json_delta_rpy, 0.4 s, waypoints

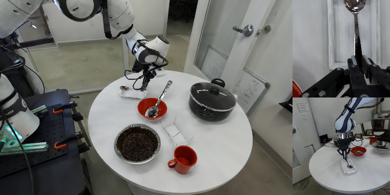R 611 149 54, -24 20 -95, 56 83 3, 14. Camera 260 -578 658, 36 68 -64, 90 -44 3

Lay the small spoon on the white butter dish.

{"arm": {"position": {"x": -2.4, "y": -0.8, "z": -10.7}, "rotation": {"roll": -1.0, "pitch": 1.5, "yaw": -0.2}, "grip": 0.00}}
